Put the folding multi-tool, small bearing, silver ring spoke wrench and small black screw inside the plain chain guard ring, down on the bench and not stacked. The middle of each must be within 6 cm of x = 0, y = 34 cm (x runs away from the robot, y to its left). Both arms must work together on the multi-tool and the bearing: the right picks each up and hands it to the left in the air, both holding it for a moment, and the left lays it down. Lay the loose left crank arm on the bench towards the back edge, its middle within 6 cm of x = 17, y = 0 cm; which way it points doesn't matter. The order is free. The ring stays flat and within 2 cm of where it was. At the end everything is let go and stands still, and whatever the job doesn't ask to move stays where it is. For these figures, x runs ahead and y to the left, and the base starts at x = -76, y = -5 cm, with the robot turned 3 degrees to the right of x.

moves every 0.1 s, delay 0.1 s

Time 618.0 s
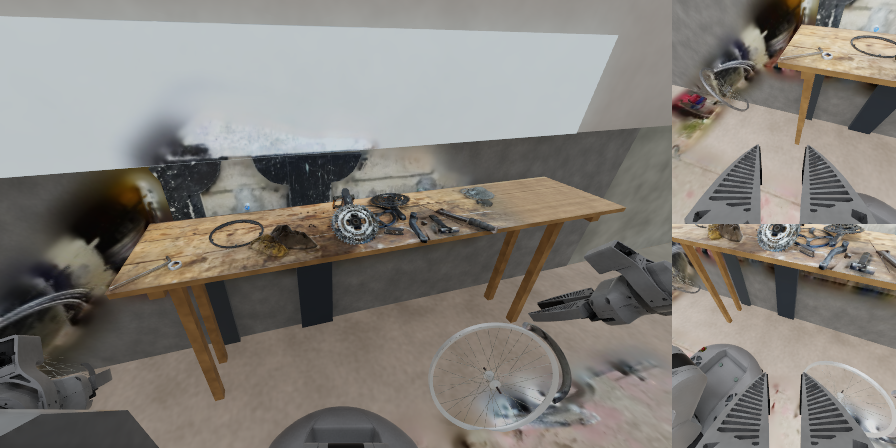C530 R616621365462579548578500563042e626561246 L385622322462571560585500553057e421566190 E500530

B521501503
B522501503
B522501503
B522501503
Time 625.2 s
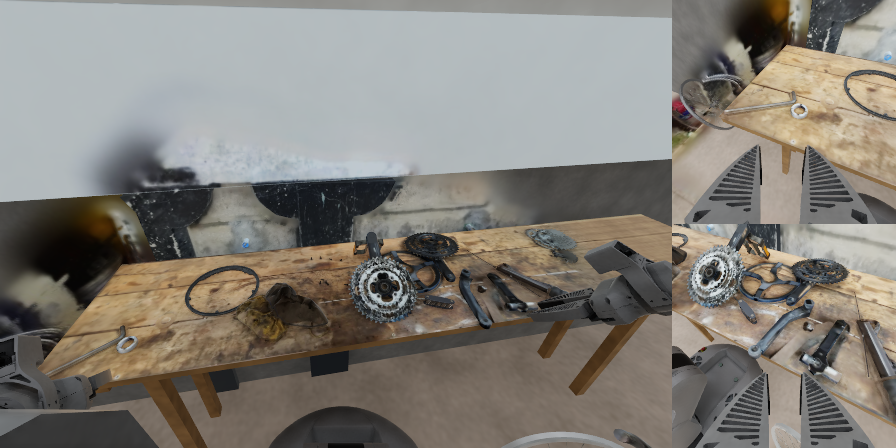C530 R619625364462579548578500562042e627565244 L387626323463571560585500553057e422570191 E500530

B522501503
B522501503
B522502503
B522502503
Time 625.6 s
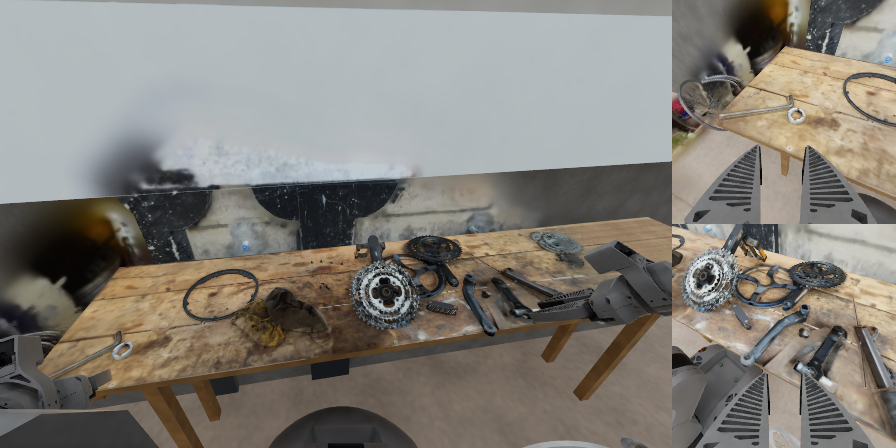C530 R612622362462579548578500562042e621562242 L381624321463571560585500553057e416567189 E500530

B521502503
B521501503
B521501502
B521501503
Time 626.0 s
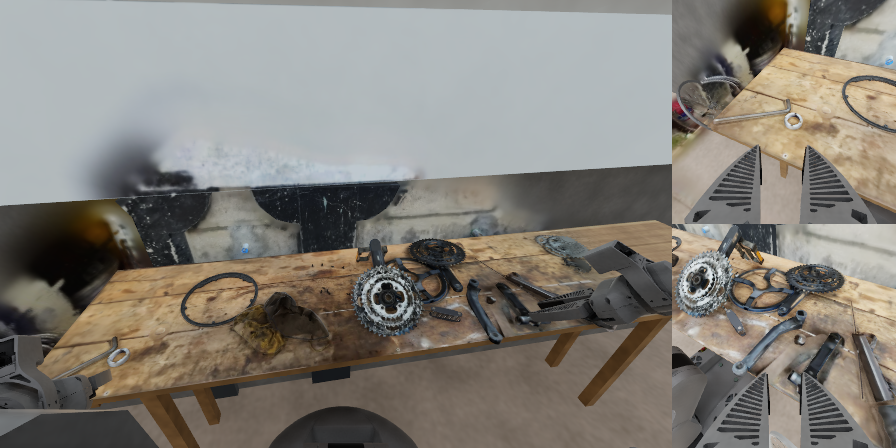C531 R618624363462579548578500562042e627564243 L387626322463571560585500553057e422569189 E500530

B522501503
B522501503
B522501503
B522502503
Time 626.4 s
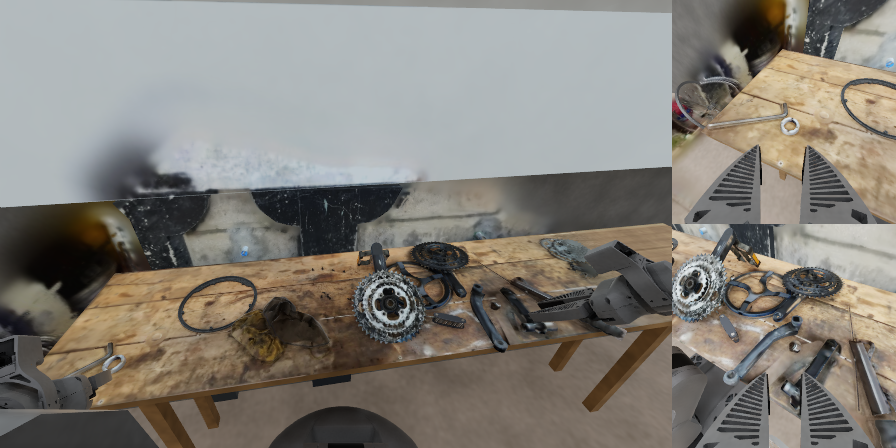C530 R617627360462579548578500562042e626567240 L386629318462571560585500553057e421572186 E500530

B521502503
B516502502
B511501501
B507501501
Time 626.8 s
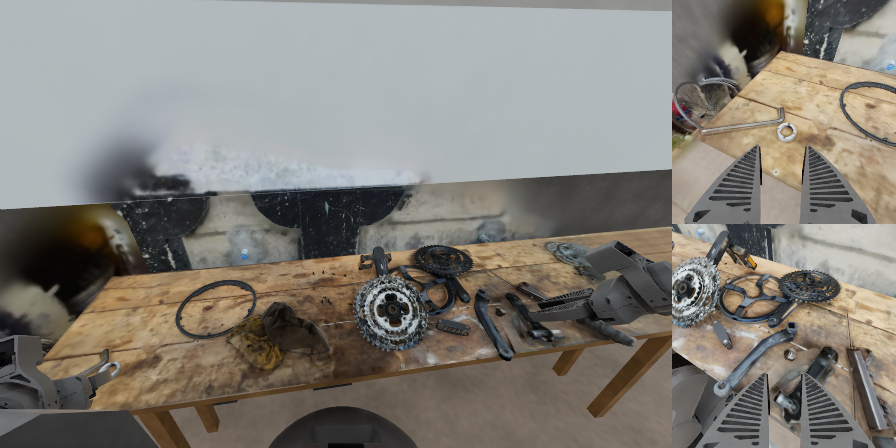C530 R617625361462579548579500562042e625565240 L386626321463571560585500552057e420570188 E500530

hold
hold
hold
hold
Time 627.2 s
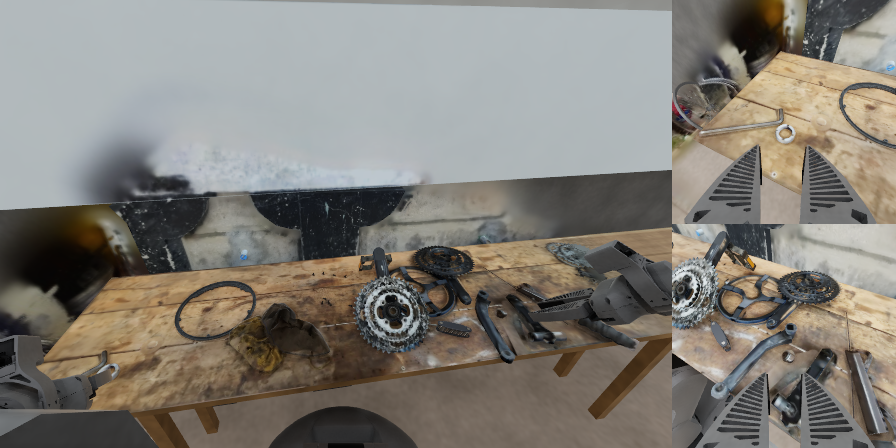C530 R616624362463579548579500561042e623564243 L384625324463571561586500552057e417569192 E500530

hold
R497505507 L497505506
R495510513501499501500 L494510512500502500500
R492514522503498502500 L490514520500503500500
R492515526504499502500 L489516523500503500500
R495506521504500501500 L492510517
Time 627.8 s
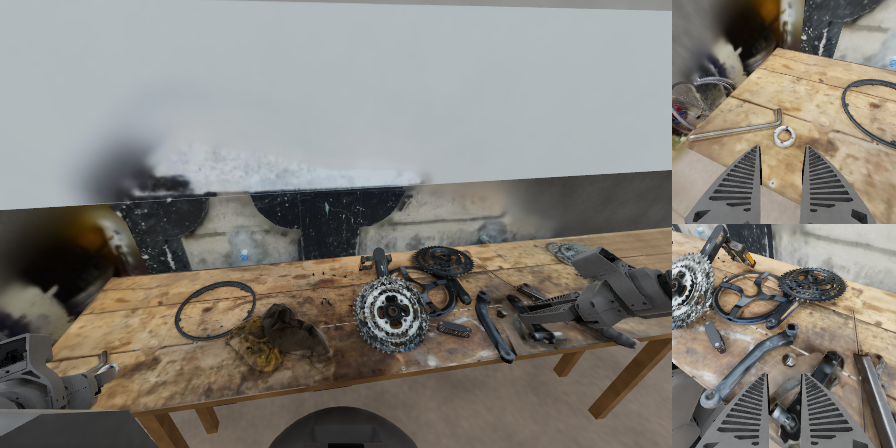C530 R613632368460578549578501562042e622566246 L381631330466571561587500549057e413571196 E500530

R495504516 L493509513
R493510512 L493510513
R494509511 L494508511
R495506510 L495506510e494500505
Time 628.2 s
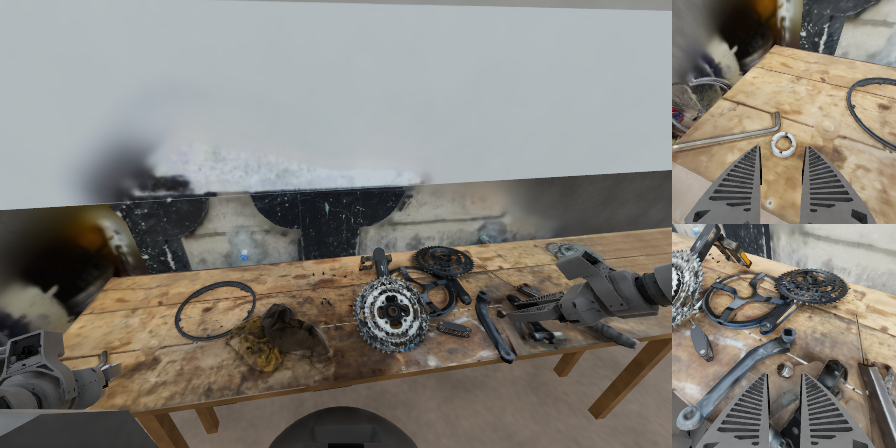C530 R611635372460577550578500562042e621568249 L379635335466571561587500548057e410573200 E500530

R495505508 L496506508e495500504
R496504507 L496505507
R498503505 L498503505
R499503505 L498502505
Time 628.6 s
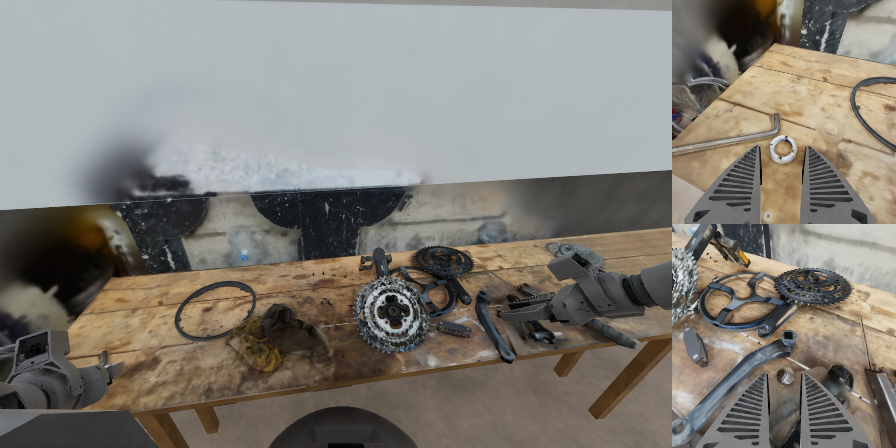C530 R609637374460576550578500562042e620569251 L378638337466571561587500548057e408573202 E500530

R499504505 L498503505
R499503505 L498503505
R499503505 L498502505
R498504505 L498502505
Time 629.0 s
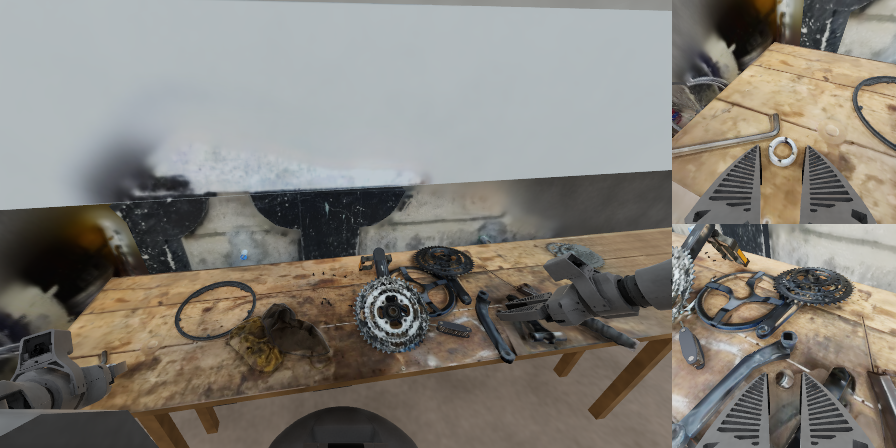C530 R608639376460576550578500562042e620570252 L377639338466571561587500548057e408574203 E500530

R499502504 L498501504
R500500502 L499500502
hold
hold
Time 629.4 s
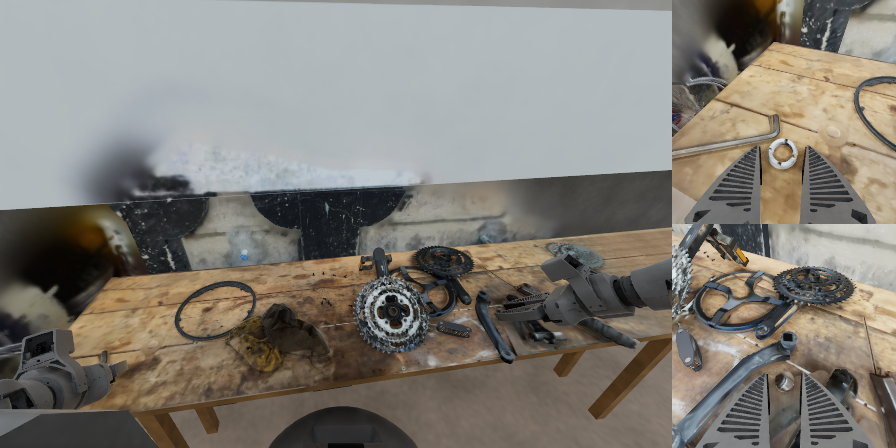C530 R608639376460576550578500562042e619570253 L377640339466571561587500548057e407574204 E500530

hold
R501501501500499500476 L499499502501501501475
R501501500500499500476 L499500503501501500475
R501500500500500500490 L499501501500500500490
R500500500500500500495 L500501500500500500495
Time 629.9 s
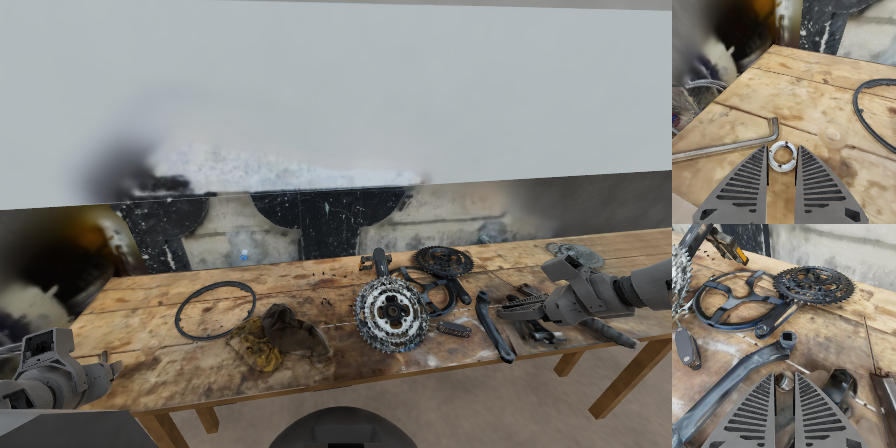C530 R608640376459576550578500563024e620570253 L376639340466570562588500548038e407574204 E500530

R500500500500500500495 L500501499500500500495
R500501500500500500495 L500501500500500500495
R500491500500500500505 L500492500500500500505
R500481500 L500483500
R493477498497500506500 L506478507501506500500
R486479496494501511500 L513480514501511500500
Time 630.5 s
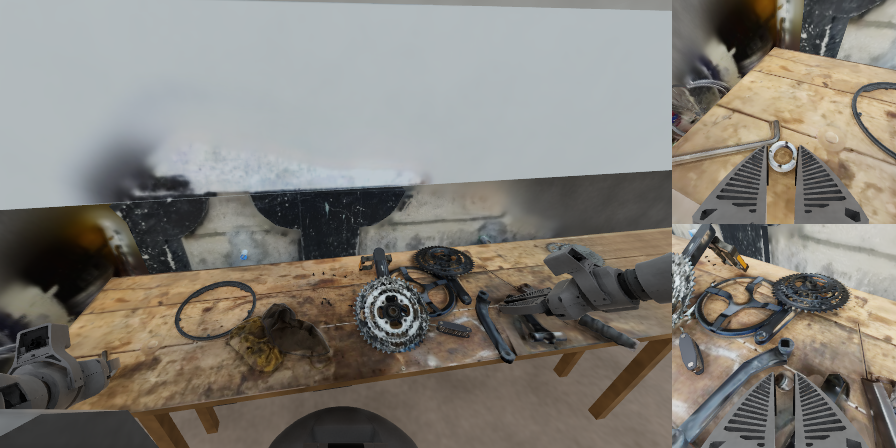C530 R607634376457576549578503563024e620569254 L377634341468570564589499546038e405573205 E500530

R481479499494501513500 L519487520501514500500
R475482499494501513500 L524493525501514500500
R481487500496501510500 L515497518501510501500
R479488500495501509500 L517498519501510501500e483489511
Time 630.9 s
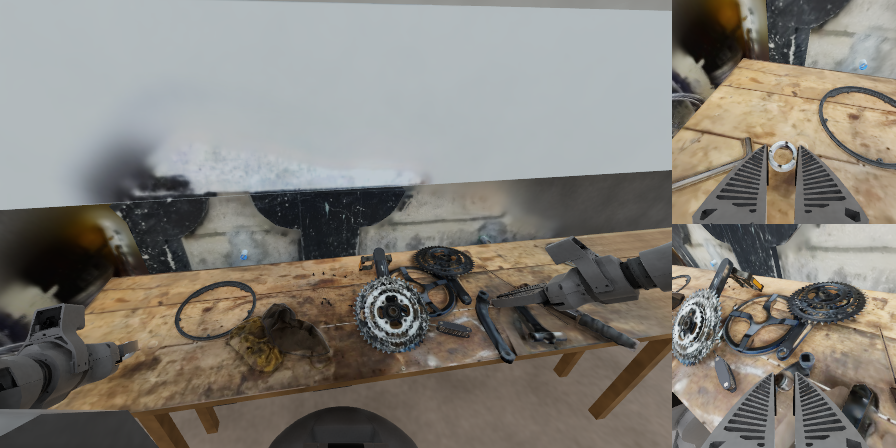C530 R599627375446571544577521561024e621567259 L386631349480569569596498529038e399569208 E500530

R472489498494501511500e501496511 L522498523501512501500e480489515
R475487500495501510500e501495509 L520497522501510501500
R478489499495501509500 L519497523501510501500
R472488498494501511500 L522497527501512501500
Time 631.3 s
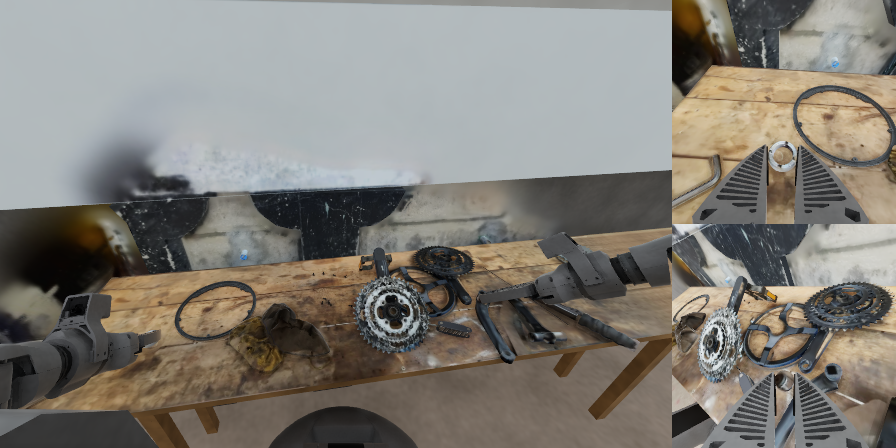C530 R589624374437567539573536558024e620567263 L395631357491569572599498514038e393566214 E500530

R473490498495500510500 L519497524501510501500
R472490499495500510500 L519496524501510501500
R468489499493501512500 L523497526501512501500
R472490499494501510500e498499509 L518496523501511501500
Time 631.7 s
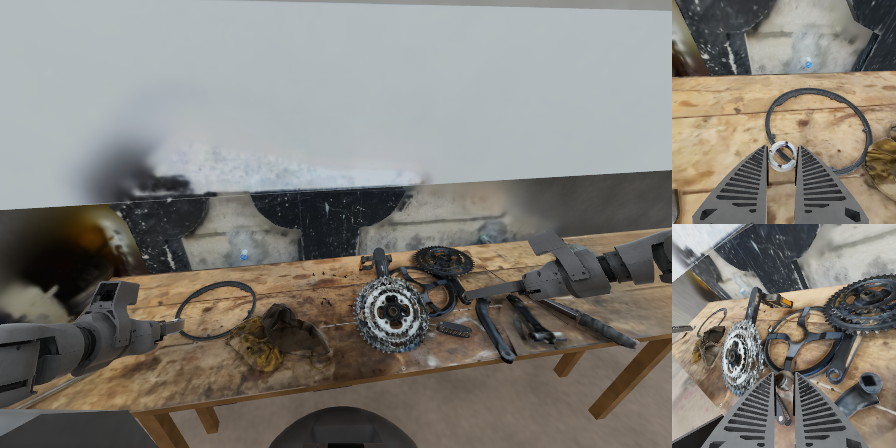C530 R577621373427560534567552553024e619568267 L405632366503569572600498498038e387564223 E500530

R471489500495500510500e498499509 L518496523501511502500
R470490499493500511500 L522498526500513502500
R475491500494501509500 L516497522500510501500
R473489500495501510500 L511496522501509502500
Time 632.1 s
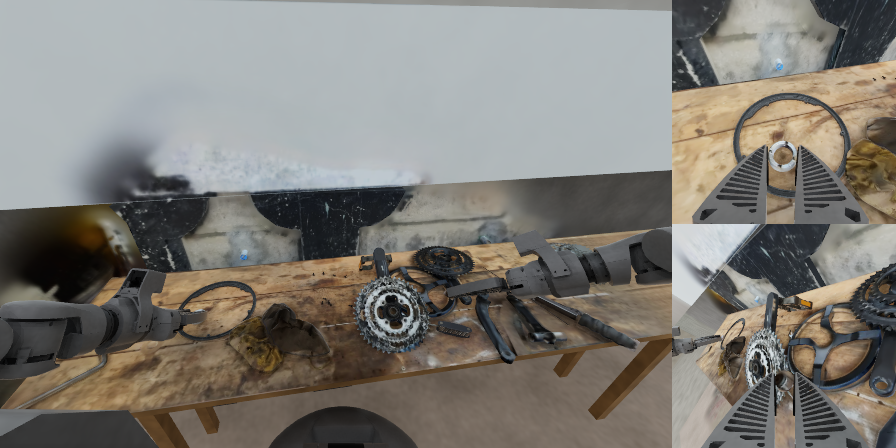C530 R566617372420552530560565548024e617570270 L413632373513570570598499482038e382560234 E500530

R470490498494500511500 L515500520500510502500
R475492499495500509500e498500507 L511498517501508501500
R479492500495500507500e500497506 L505497515501507501500
R486494502496501505500 L505502511500506501500
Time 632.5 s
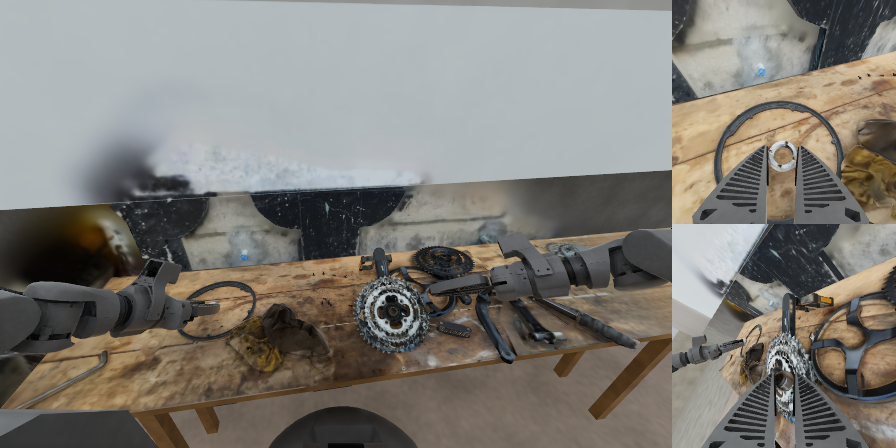C530 R555615371414544526551575542024e614572273 L419634379521570568596499470038e380556242 E500530

R487494501497501505500 L503501510500505501500
R487496500497500505500 L502502509501503501500
R489495500498500504500 L500503509
R490495500498500503500e503495501 L501504507
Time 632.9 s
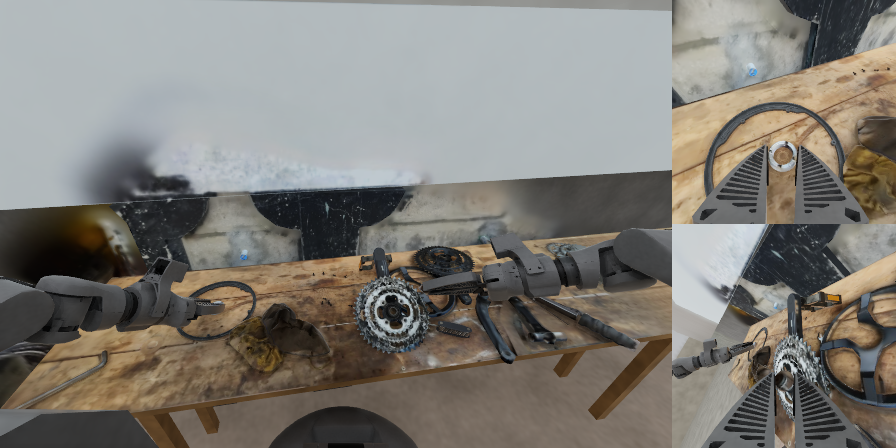C530 R551613371412540525547579539024e614572275 L420637381524571566594500466038e379554246 E500530

R494497500e506493500 L500500506
R499497503500500501500 L500500505
R496496502500500502500 L501502505
R494497501499500502500 L501503505
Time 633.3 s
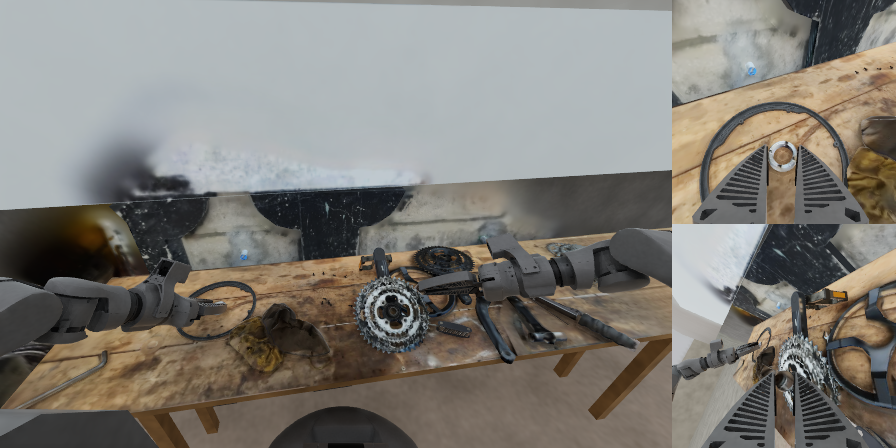C530 R549613371411538524545581538024e614571275 L421638383524571566594500466038e379555248 E500530

R494497500499500502500 L500501505
R495497500499500503500e503496500 L500501505
R496498500e504495500 L500500504
R502498504 L500499502
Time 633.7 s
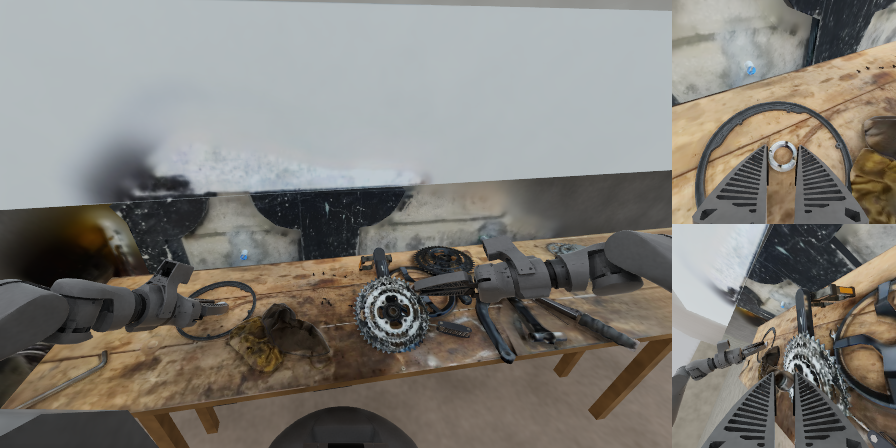C530 R547612370410536523542583536024e614571275 L421639384524571567594501466038e379556249 E500530

R501498502
hold
hold
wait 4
R492498500499501501500 L500500501500500500514
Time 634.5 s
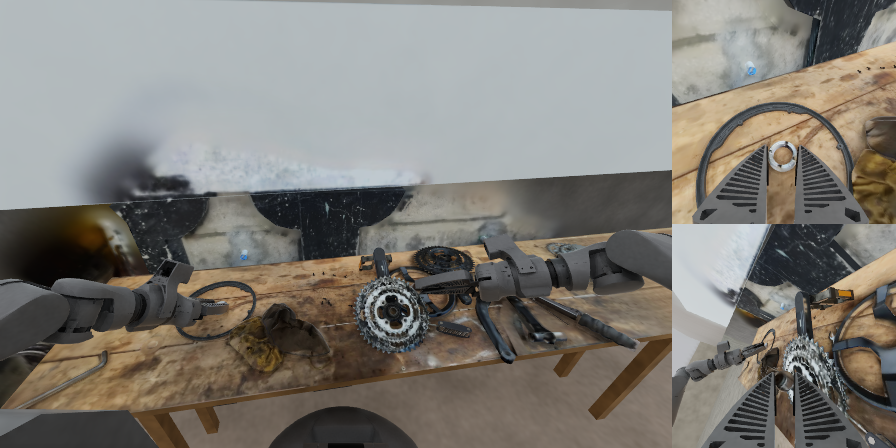C530 R547612371410536524542583537024e614571275 L420639384523570567594501466038e379556249 E500530

R485496500498501502500 L500500501500500500514
R473495497495501504500 L500500500500500500510
R466493497494502505500
R477496496496500504500e499502500
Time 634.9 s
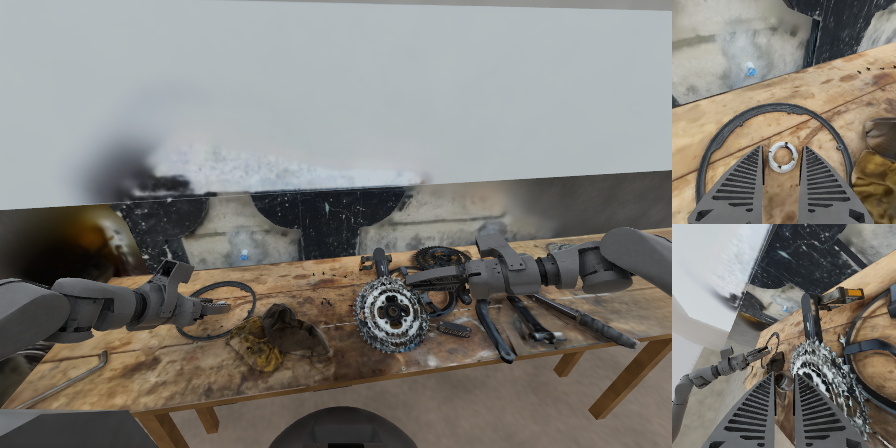C530 R538609372409532525540586532024e612573276 L421639384524570567594501466051e379556249 E500530

R477497495494500505500e500500500 L500491500
R475491503494503506500 L500482499
R476493500495502506500 L500485498
R474495497493501507500 L506486496503504496500
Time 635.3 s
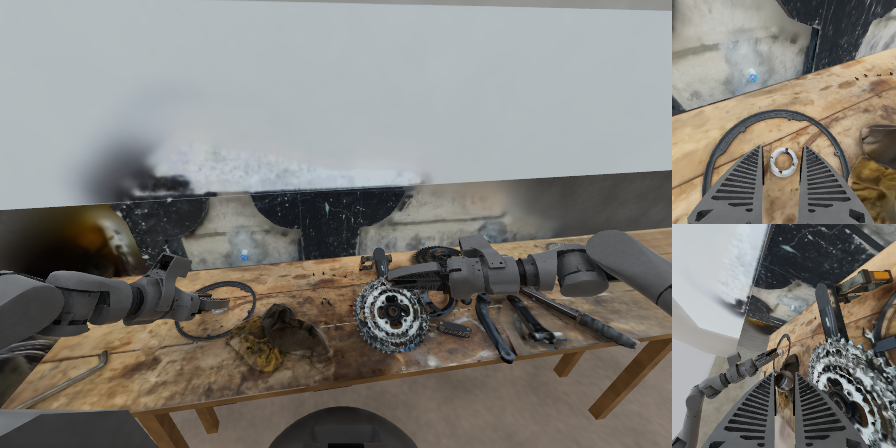C530 R528606372407526525532591524024e610575276 L421634385524570568594501466051e379555247 E500530

R469494497491501509500e492507502 L512481495507508492500
R467493498490502510500e493506502 L518484493509509490500
R471493503491503509500 L523488490508508490500
R471493502491502510500 L525487490509508489500
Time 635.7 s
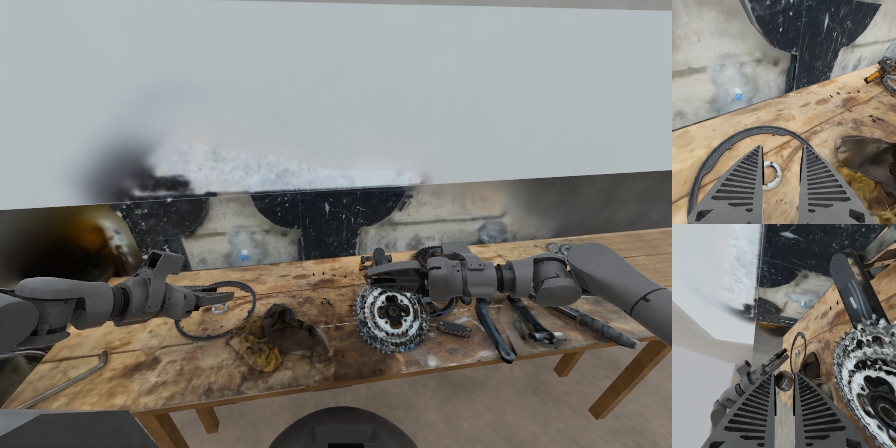C530 R516603371404517525520597511024e606579277 L429626382541558571589493454051e379554241 E500530

R470494501490501511500 L525486491510508489500
R471494501490501510500e490506504 L525486490510508489500
R471493501490501510500e492505503 L527486489509508488500
R474493505491501509500 L526485489509508488500
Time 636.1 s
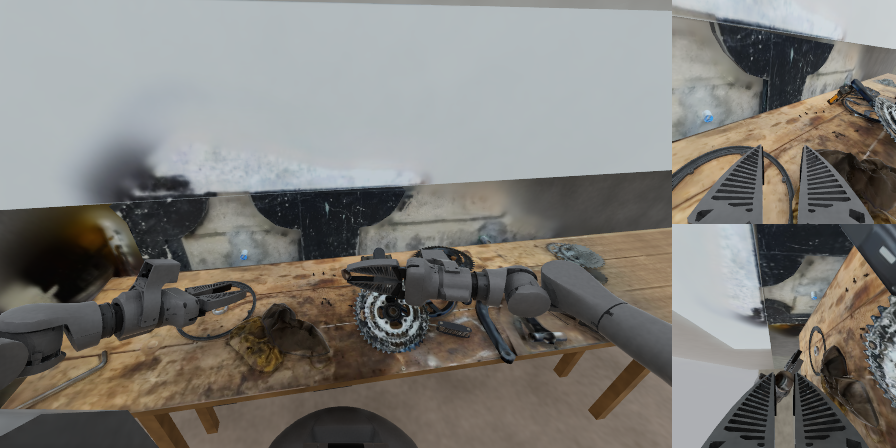C530 R503600371403505524504600496024e600583278 L440619378558539571580487442051e382559236 E500530

R472493504491501510500 L525484490510508489500
R473493502491501509500 L525483491511507489500e514524498
R475495501492500507500 L525482492510507488500e515526500
R479497501494500506500 L525481492510507487500
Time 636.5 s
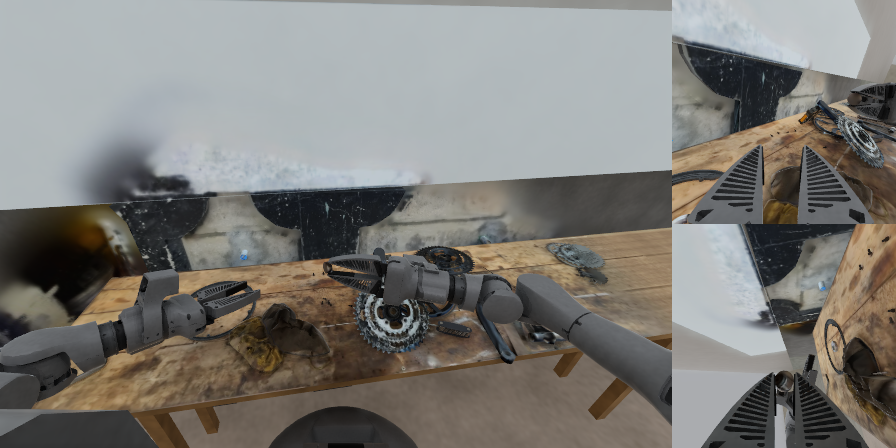C530 R493598373403496525491598483024e595586279 L452613373572519567570483430051e386567235 E500530

R482496501495500505500 L523480493511507488500
R485496501496500504500e496502502 L522480493511507488500
R487497501497500503500 L522479494511507488500
R491496503 L522478496511506487500
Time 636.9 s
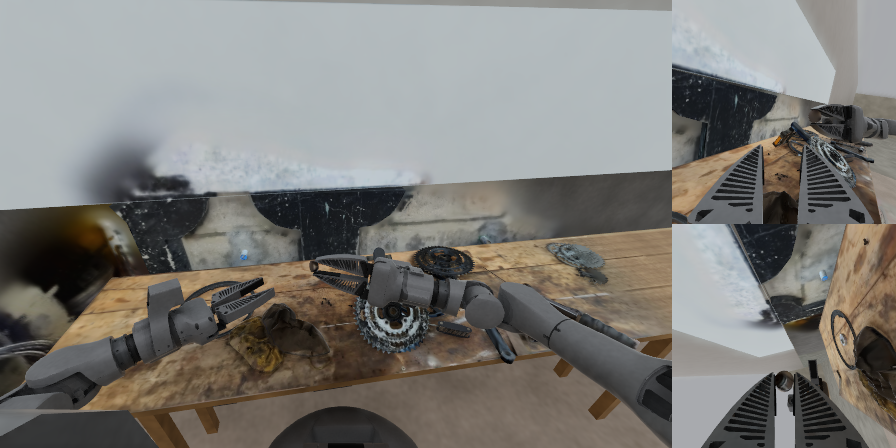C530 R487597373404491526485596477024e592587280 L462606368581497559558482420051e393577239 E500530

R491497501499500501500 L522478497511506487500
R492498499 L521480500510506488500
R493498499499500501500 L520481504510506488500
R496499499 L519484510507503492500
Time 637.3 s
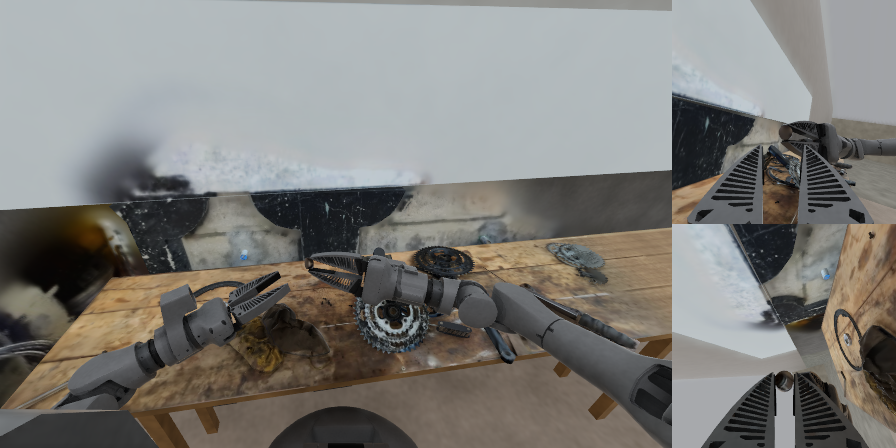C530 R485596374404491527484596476024e591588280 L472600365584475548546485413051e399584247 E500530

R497500498 L516487514503500496500e502501519
R498501497 L512492510e495496514
R498501497 L507494508
R499502497 L507493507
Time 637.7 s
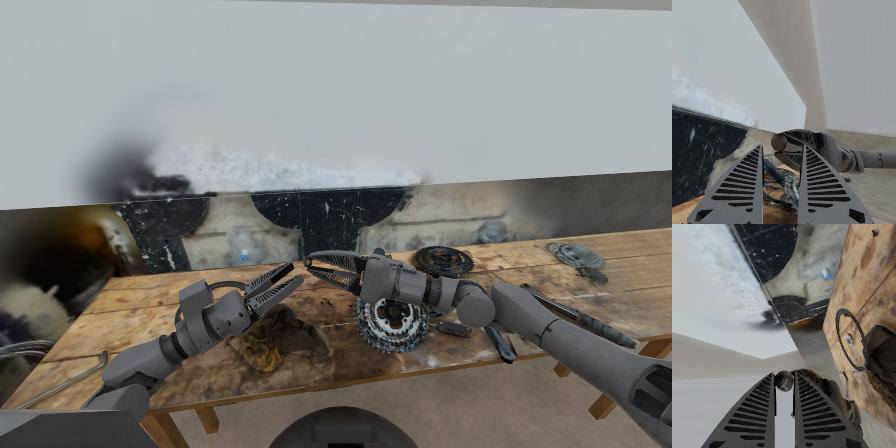C530 R484595374404490527484596476024e591588280 L478597369583471548545485412051e402586253 E500530

R499502498 L508494506
R499501498 L506497504
L505498503e496496509
L506498504e495495509
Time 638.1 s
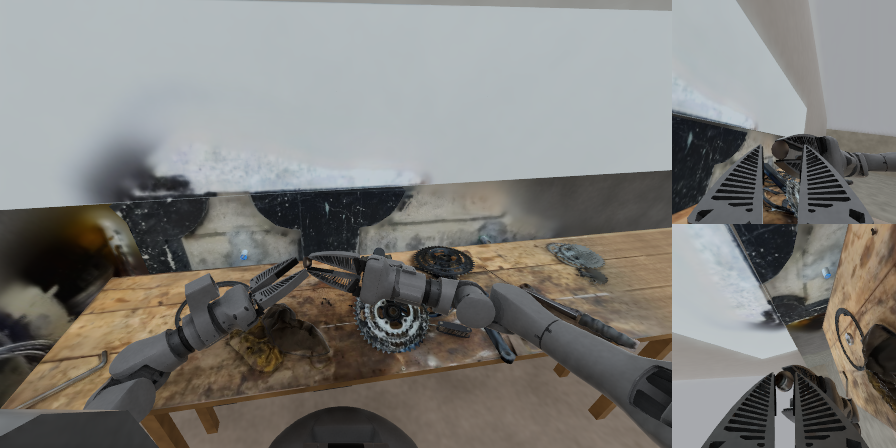C530 R484596374404490527484596476024e591588280 L481596370583471548545485412051e402586254 E500530

L503496505
L503495504
L504496504
L503497503
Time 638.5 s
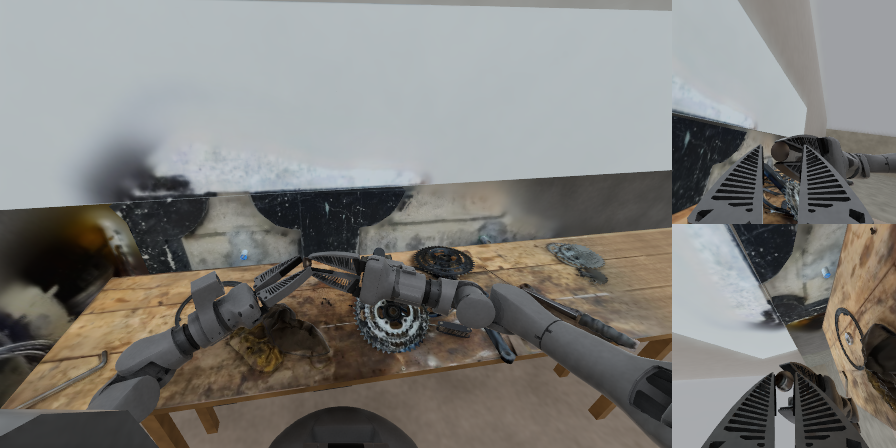C530 R484596374404490527484596476024e591588280 L482595372583471548545485412051e401585256 E500530

Re503497503 L502498501
Re503497503
R502497504 Le498498505
R501497503 Le498498505
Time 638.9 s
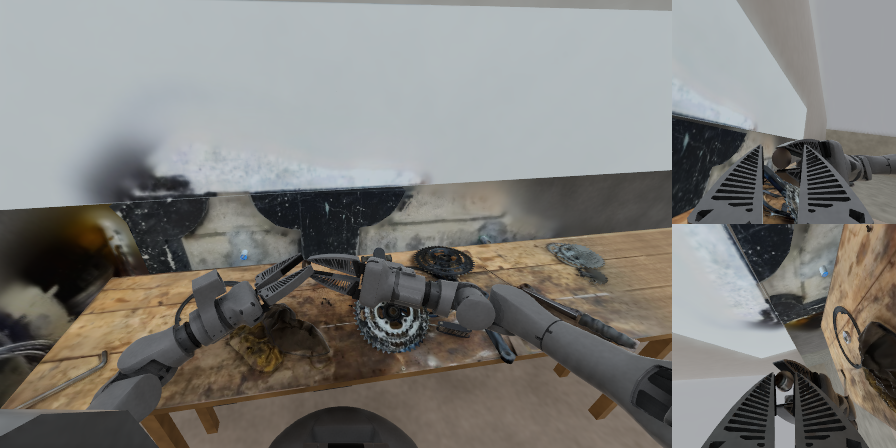C530 R484596373404491526484596475024e591588280 L483595372583471548545485412051e401585256 E500530

R501498502 L498498502
L499498502
hold
hold
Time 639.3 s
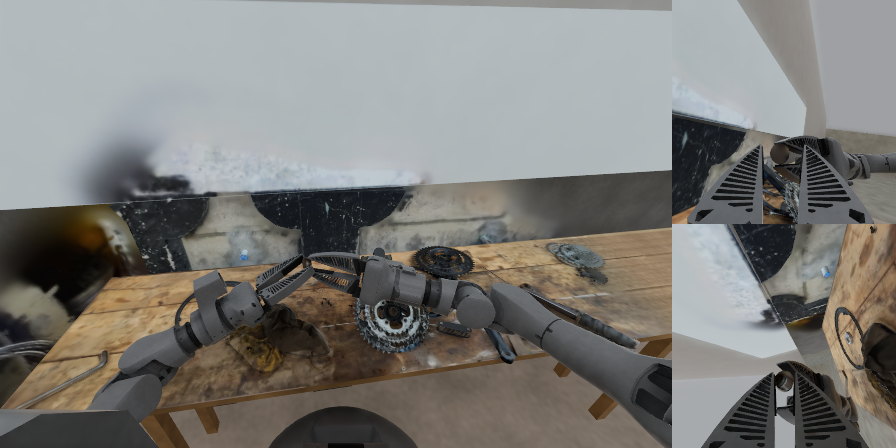C530 R484595374404490527484596476024e592587280 L483594372583471548545485412051e400584257 E500530

hold
hold
hold
hold
L500501500501500500468
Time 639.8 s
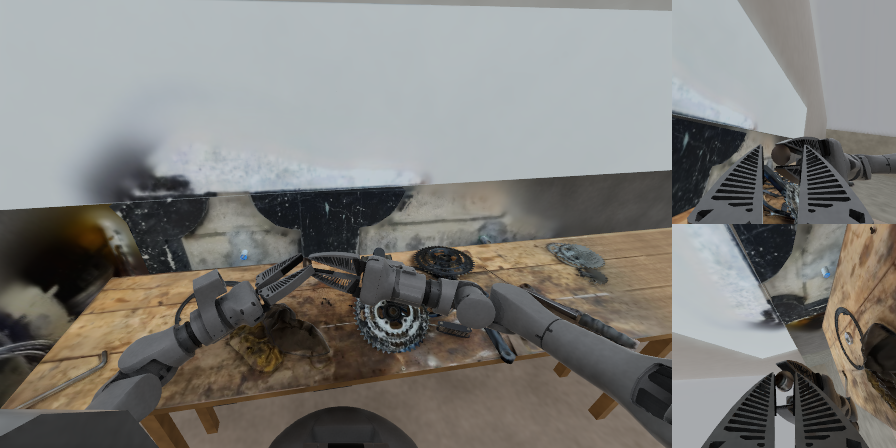C530 R484596373404490527484596476024e592587280 L482594372583471548545485412051e400584257 E500530

L500501500501500500468
L500501499500501500485
L501501498500501500495
L501501498500501500495
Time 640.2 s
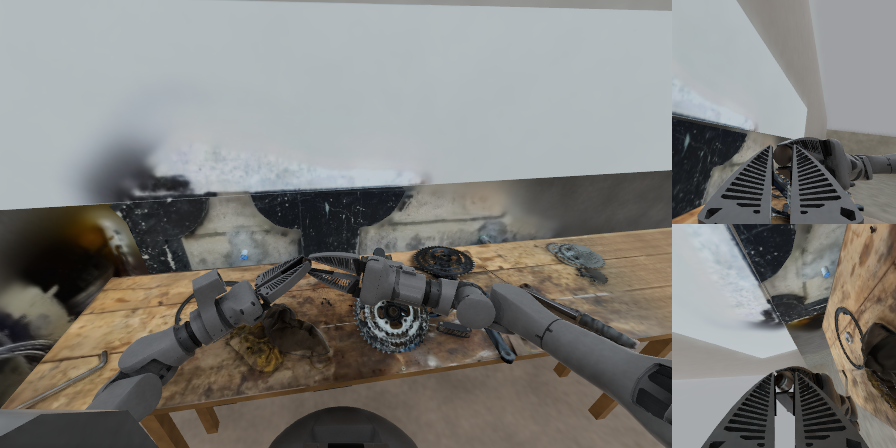C530 R484596373404490526484596475024e592587280 L482594373583470548546486412024e400584257 E500530

L501501499500501500495
L501501499500501500505
L501501499
hold
hold
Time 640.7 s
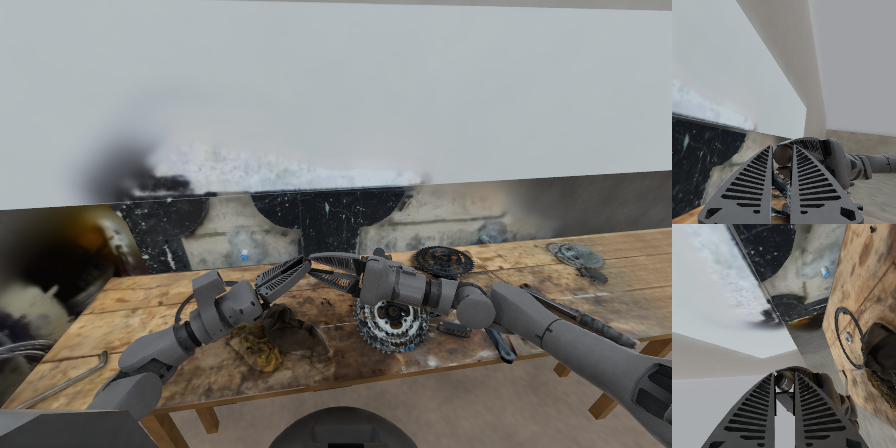C530 R484596373404490526484596475024e592587280 L482594373583470547545486412024e400584258 E500530

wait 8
R500500501500500500520
R500500501500500500520
R500500500500500500513
hold
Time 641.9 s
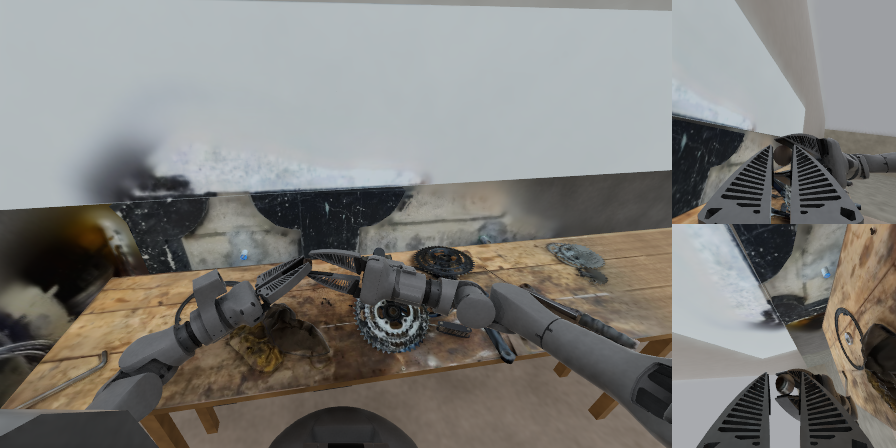C530 R484596374404491527484596476041e592587280 L482594372583470547545486412024e400584258 E500530

hold
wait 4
R510501497
R521502494
R531504492503499499500 L495502497
